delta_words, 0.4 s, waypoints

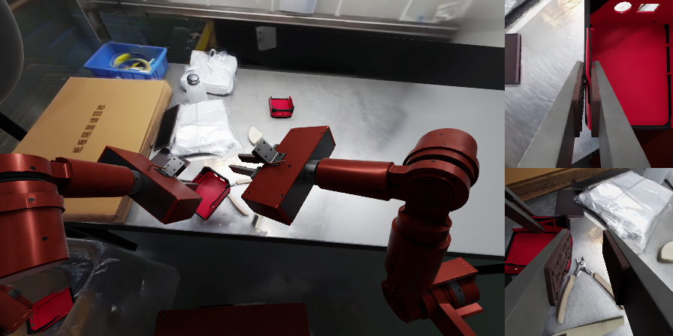R -10 351 226, -64 61 46, 55 -5 83, 24. L -123 425 207, 27 87 40, 83 0 -56, 4. Camera 512, 4 85 52, 100 -5 0

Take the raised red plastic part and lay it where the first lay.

R right 0 close 1 L left 65 down 36 near 14 tipnear 2 tipleft 1 close 4
